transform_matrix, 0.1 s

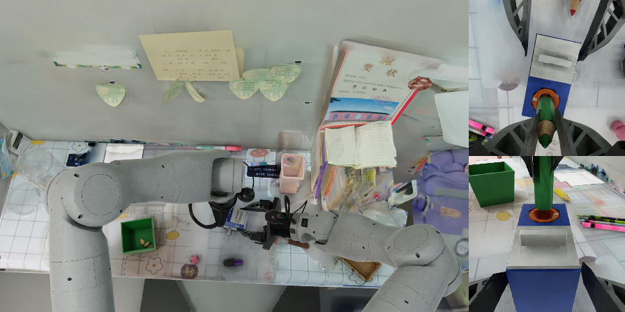R 385 -29 61, 20 89 -42, 98 -22 0, 63. L 395 21 127, -1 1 -100, -100 1 1, 16. Camera 66 -32 1227, 41 2 -91, 4 -100 -1
right matrix: 0.091 0.976 0.198 0.385 0.410 -0.218 0.885 -0.029 0.907 0.001 -0.420 0.061; gripper: 0.063
left matrix: -0.012 -1.000 -0.006 0.395 -1.000 0.012 0.012 0.021 -0.012 0.006 -1.000 0.127; gripper: 0.016

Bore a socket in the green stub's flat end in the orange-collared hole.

right matrix: 0.091 0.976 0.198 0.385 0.412 -0.218 0.885 -0.028 0.907 0.001 -0.422 0.061; gripper: 0.060
left matrix: -0.011 -1.000 -0.006 0.395 -1.000 0.011 0.011 0.021 -0.011 0.006 -1.000 0.127; gripper: 0.000
